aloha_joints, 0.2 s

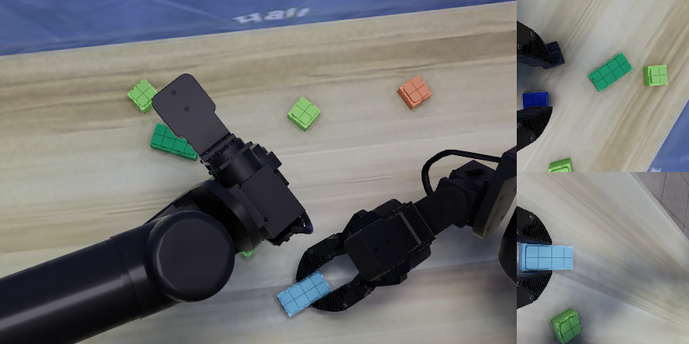R joints 5 -34 36 -84 21 -14 58, 170 -70 22, -21 67 -71, 96 29 0, 30. L joints -39 20 -92 -93 114 -19 77, 319 0 64, 24 7 -97, 41 -91 4, 48. Camera 154 7 972, 18 -5 -98, -25 -97 0
[-0.674, 0.356, -1.598, -1.630, 1.989, -0.339, 1.345, 0.45, 0.091, -0.592, 0.623, -1.474, 0.363, -0.249, 1.005, 0.29]

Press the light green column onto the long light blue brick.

[-0.737, 0.349, -1.638, -1.613, 1.986, -0.207, 1.286, 0.46, 0.091, -0.592, 0.623, -1.474, 0.363, -0.249, 1.005, 0.00]
